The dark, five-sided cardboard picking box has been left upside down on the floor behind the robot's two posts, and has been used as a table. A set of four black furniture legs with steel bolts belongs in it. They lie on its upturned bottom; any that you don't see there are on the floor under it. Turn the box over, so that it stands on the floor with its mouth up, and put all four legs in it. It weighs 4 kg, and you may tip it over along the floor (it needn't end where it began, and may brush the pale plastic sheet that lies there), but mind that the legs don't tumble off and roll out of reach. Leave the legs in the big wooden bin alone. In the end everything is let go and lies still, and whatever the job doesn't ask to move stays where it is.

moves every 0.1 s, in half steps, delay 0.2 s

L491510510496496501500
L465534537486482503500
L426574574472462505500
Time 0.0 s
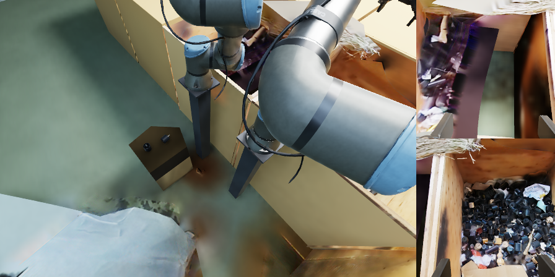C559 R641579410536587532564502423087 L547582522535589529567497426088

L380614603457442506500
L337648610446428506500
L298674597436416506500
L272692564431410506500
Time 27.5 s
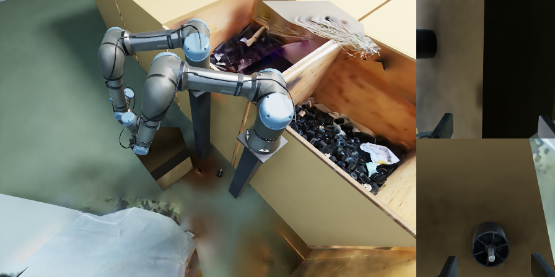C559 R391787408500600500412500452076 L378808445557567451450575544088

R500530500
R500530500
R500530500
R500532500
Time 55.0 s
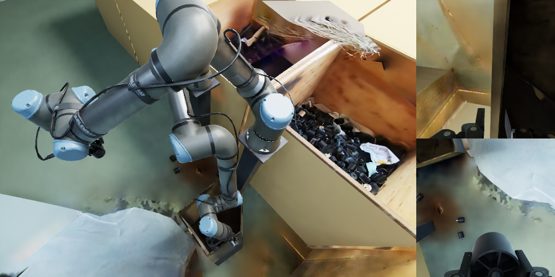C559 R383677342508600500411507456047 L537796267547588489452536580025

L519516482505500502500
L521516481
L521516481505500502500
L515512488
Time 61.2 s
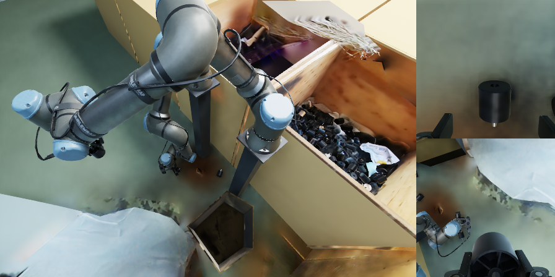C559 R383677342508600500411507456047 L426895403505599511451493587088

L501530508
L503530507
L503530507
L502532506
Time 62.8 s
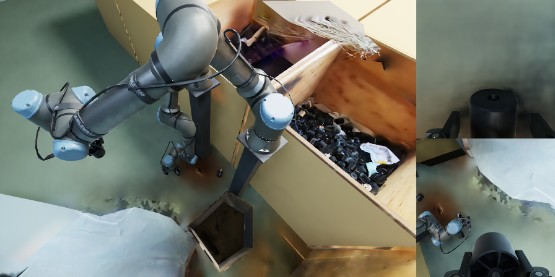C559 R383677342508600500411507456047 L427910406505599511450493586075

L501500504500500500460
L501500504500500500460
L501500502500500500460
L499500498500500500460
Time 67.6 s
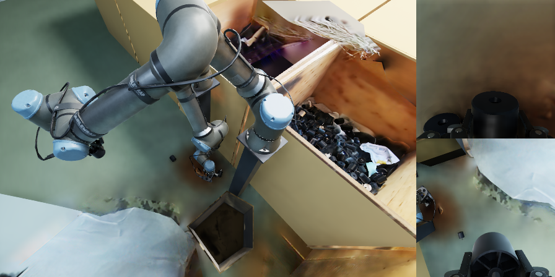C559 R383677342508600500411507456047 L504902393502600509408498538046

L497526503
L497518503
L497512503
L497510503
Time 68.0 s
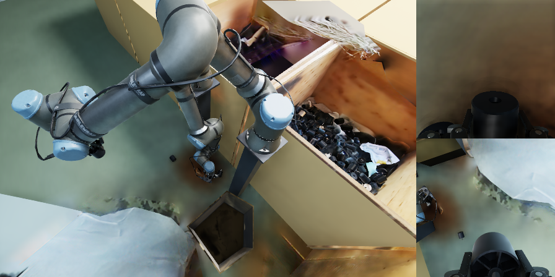C559 R383677342508600500411507456047 L504907393502600509408499538046

L496506506502500499518
L495504504502500499518
L497502503500500500518
L497502503501502502513
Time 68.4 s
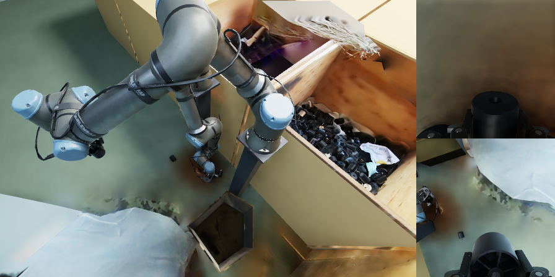C559 R383677342508600500411507456047 L504909393503600509408499538049

L497500503
L497500503
hold
hold
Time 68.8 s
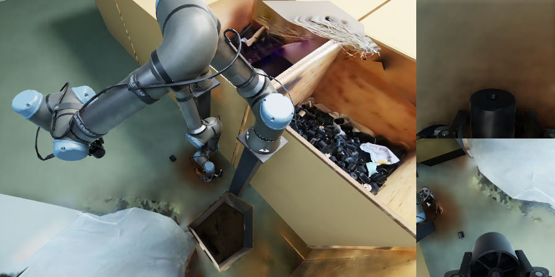C559 R383677342508600500411507456047 L504909393502599510408498539064

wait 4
L499476498
L499450496
L482420475500510500512
L467408455498520501512
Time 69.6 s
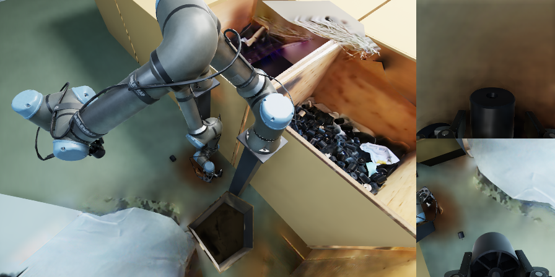C559 R383677342508600500411507456047 L503907394502599510408498539064

L471438464498518501511
L488474485500508500500
hold
hold
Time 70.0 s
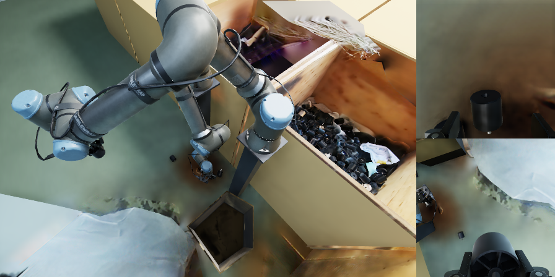C559 R383677342508600500411507456047 L499893388503600509412498547076

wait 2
L495500498500502500500
L481500495501510502500
L461502489501522502500
L440502483500534504500
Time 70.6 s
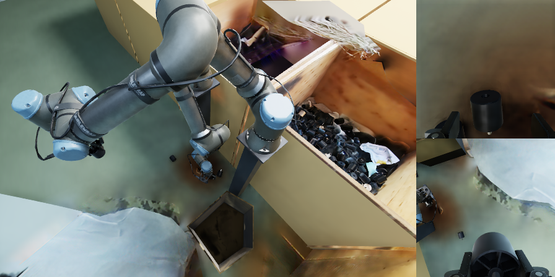C559 R383677342508600500411507456047 L499894388503599510412498548076

L420502482500544504500
L401504488500554506500
L387504491502562506500
L373504501503568507500
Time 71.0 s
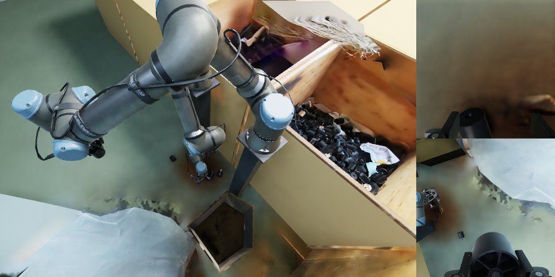C559 R383677342508600500411507456047 L487894386503600509425496566076

L362504516504574509500
L357502529504578509500
L355502547505580507500
L355502564505580507500
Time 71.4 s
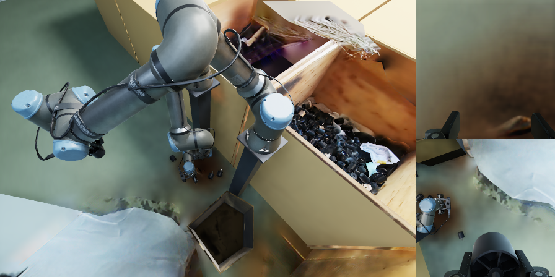C559 R383677342508600500411507456047 L464895387502599510460492591076

L363504578505582507500
L373502591507580508500
L387502601507578506500
L400500606507572506500
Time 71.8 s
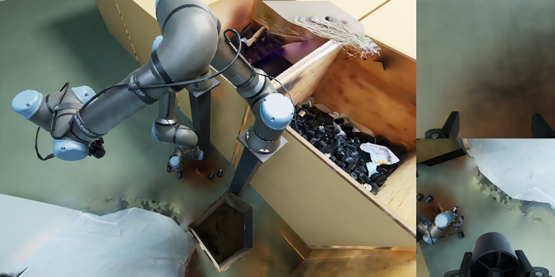C559 R383677342508600500411507456047 L438896399503599512511488599076

L417502606506566504500
L433500604507558502500
L448500592505552502500
L462500577503544503500
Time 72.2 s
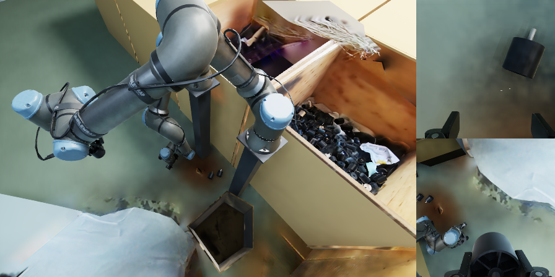C559 R383677342508600500411507456047 L421896419506599515553484583076

L473500558503532503500
L487500537503518501500
L496500517502508499500
L497500503
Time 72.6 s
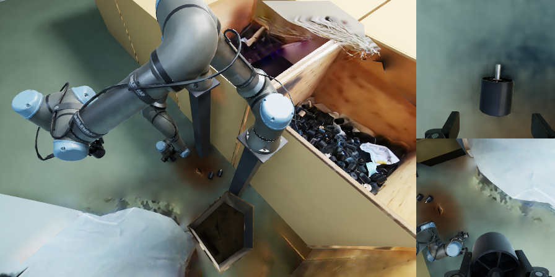C559 R383677342508600500411507456047 L415896432509598515573484567076

hold
hold
hold
hold
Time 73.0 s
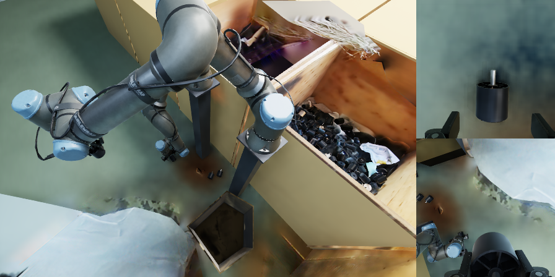C559 R383677342508600500411507456047 L414896433509598515574483565076

L500510500
L501520502
L502528506500502500500
L506530509
L505530507
L507530506
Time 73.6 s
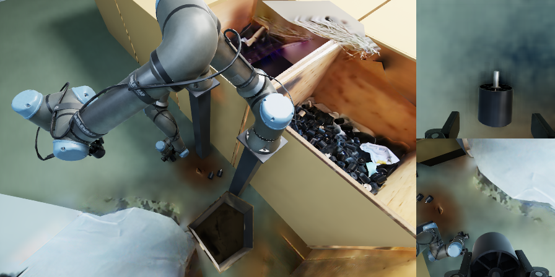C559 R383677342508600500411507456047 L414899433509598515574483565076

L507530508
L507530508
L507530508
L507530508
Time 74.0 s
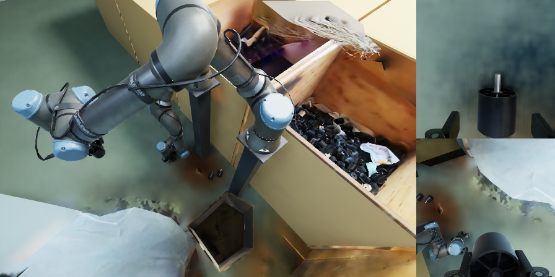C559 R383677342508600500411507456047 L414905434509598515575483564076

L506524509
L505518507
L504510505
L503506503
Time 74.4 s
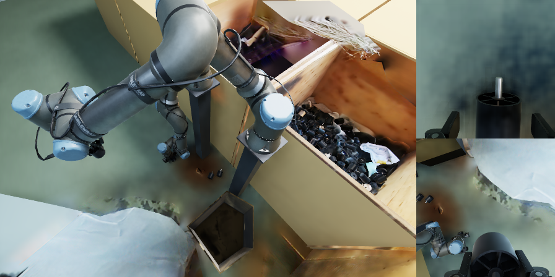C559 R383677342508600500411507456047 L415909435509598515575483564076

L504502505
L503502503
L503502503500502500460
L501500502500502500460
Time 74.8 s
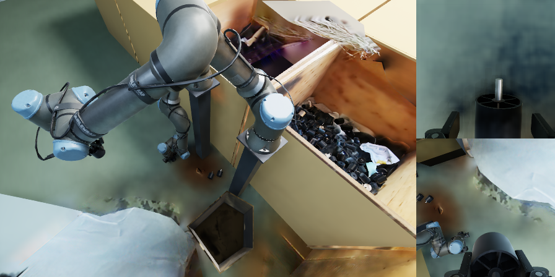C559 R383677342508600500411507456047 L415910435509598515575483564076

L503500503500500500460
L503500501500500500460
L497500497499500503460
L501500502500500500460
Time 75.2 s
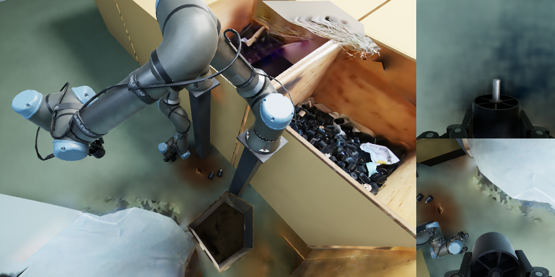C559 R383677342508600500411507456047 L415910435509598515575483564048

L501500502500500500460
hold
hold
hold
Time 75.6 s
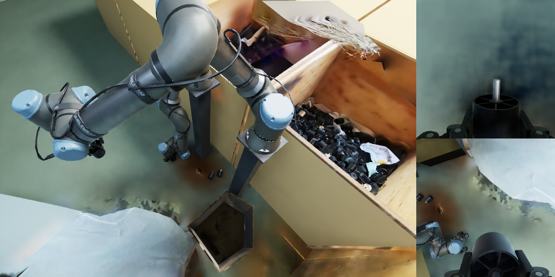C559 R383677342508600500411507456047 L415910435509598515575483564048

hold
L499486496
L498474494
L500448485500496500490
L500434472500490500490
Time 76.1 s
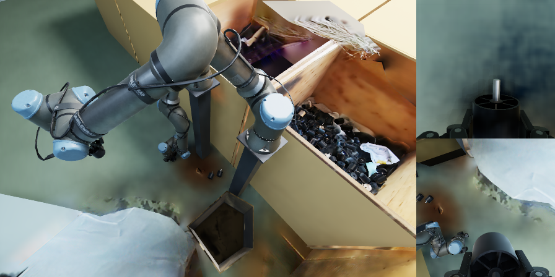C559 R383677342508600500411507456047 L416909435509598515575483564048

L514430454500480500490
L519440439500472500490
L517466457500480500490
L506486483500492500490
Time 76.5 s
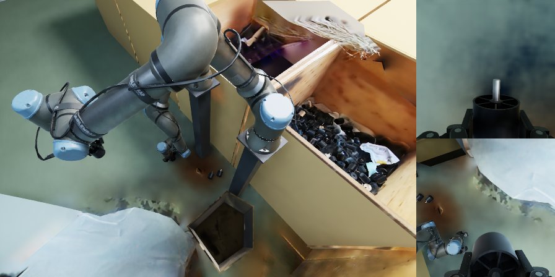C559 R383677342508600500411507456047 L417898430508598516570483570048

hold
hold
hold
hold
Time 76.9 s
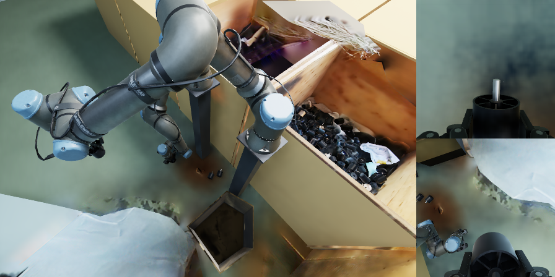C559 R383677342508600500411507456047 L418895426507598516565483574048

L503500497500498500490
L506502483500490500490
L514504464500478500490
L522506446500464500490
L533506431500454500490
L543508418500446500490
L556508409500438500490
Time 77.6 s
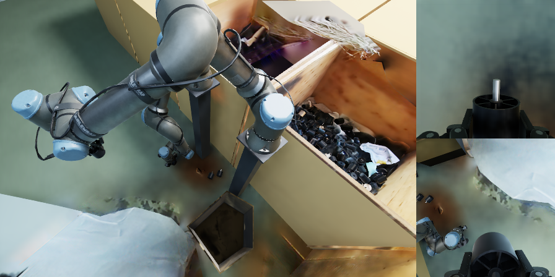C559 R383677342508600500411507456047 L421896419504599517553484583048

L568510404500432500490
L582510403500426500490
L596510404501422502490
L607510411501420502490
